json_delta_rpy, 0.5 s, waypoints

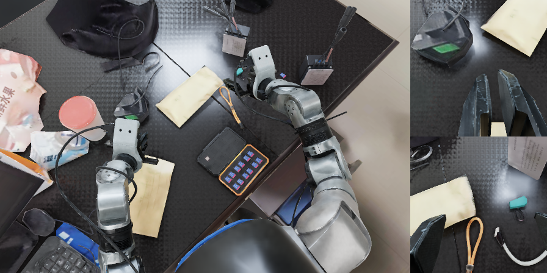R 388 -286 79, 83 5 -56, -8 -98 -20, 80. L 379 4 71, 58 -56 -59, -67 -74 5, 8. Camera 85 13 722, 30 -19 -93, -54 -84 0

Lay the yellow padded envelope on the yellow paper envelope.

{"right": {"position": {"x": 20.6, "y": 22.8, "z": -11.6}, "rotation": {"roll": 3.1, "pitch": 2.1, "yaw": 3.5}, "grip": 1.00}, "left": {"position": {"x": 17.0, "y": -31.2, "z": -2.0}, "rotation": {"roll": 0.5, "pitch": -1.9, "yaw": -2.6}, "grip": 0.08}}
